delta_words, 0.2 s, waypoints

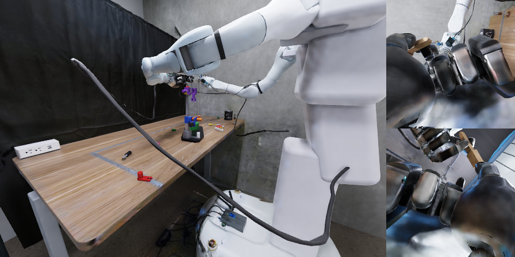R -33 -147 985, -9 -14 -99, 100 -5 -8, 28, tips -23 -142 244, -21 -180 244, -5 -143 145, 21 -137 143, 37 -147 131. L -33 -134 916, 84 -43 32, 1 61 79, 7, tips -38 158 226, -39 176 224, -20 155 132, 0 156 130, 15 166 116. Camera 294, 0 26 97, 100 0 0

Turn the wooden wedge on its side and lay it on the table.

R right 1 away 2 tipaway 0 open 2m500500500r500500500l500500500 L right 0 tipaway 0 close 7t500499500i500500500r500500500
